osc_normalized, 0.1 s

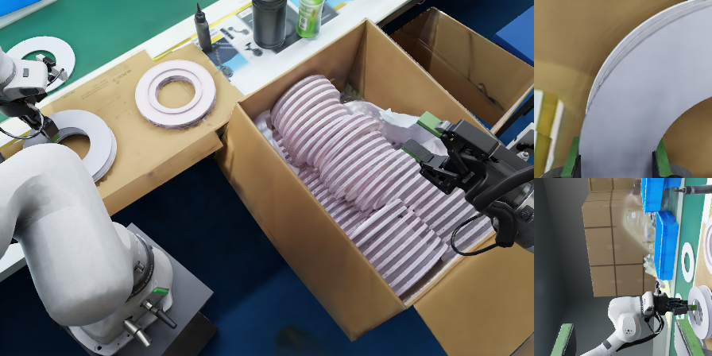R 436 19 318, 9 100 0, 0 0 -100, 72. L 104 707 42, -1 1 -100, 9 -100 -1, 49. Camera 35 -7 863, 33 26 -91, 62 -78 0

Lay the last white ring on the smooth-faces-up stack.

[0.000, 0.000, 0.000, 0.000, 0.000, 0.000, -0.59, -0.001, -0.001, -0.002, -0.006, 0.000, 0.000, -0.53]
